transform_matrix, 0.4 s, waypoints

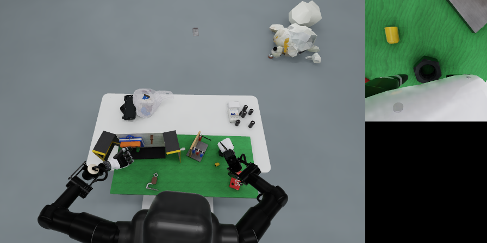R 473 -272 80, -2 10 -99, 94 35 2, 59, tips -57 103 188, -61 181 203, -63 120 151, -83 124 141, -103 129 132. L 428 285 204, 85 -51 17, 16 -6 -98, 28, tips 36 114 188, 38 178 198, 43 126 147, 64 131 139, 85 135 132. Camera 34 -18 1286, 47 1 -88, 4 -100 1
right matrix: -0.349 0.937 -0.020 0.473 0.932 0.349 0.098 -0.272 0.099 0.016 -0.995 0.080; gripper: 0.059; thumb: -0.057 0.103 0.188; index: -0.061 0.181 0.203; middle: -0.063 0.120 0.151; ring: -0.083 0.124 0.141; little: -0.103 0.129 0.132
left matrix: -0.508 0.164 0.846 0.428 -0.861 -0.062 -0.505 0.285 -0.031 -0.985 0.172 0.204; gripper: 0.028; thumb: 0.036 0.114 0.188; index: 0.038 0.178 0.198; middle: 0.043 0.126 0.147; ring: 0.064 0.131 0.139; little: 0.085 0.135 0.132

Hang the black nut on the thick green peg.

right matrix: -0.049 0.999 -0.001 0.474 0.912 0.046 0.408 -0.278 0.408 0.019 -0.913 0.078; index: -0.061 0.180 0.203
left matrix: -0.504 0.161 0.849 0.399 -0.863 -0.056 -0.502 0.286 -0.033 -0.985 0.167 0.203; gripper: 0.034; index: 0.039 0.177 0.198; middle: 0.043 0.126 0.146
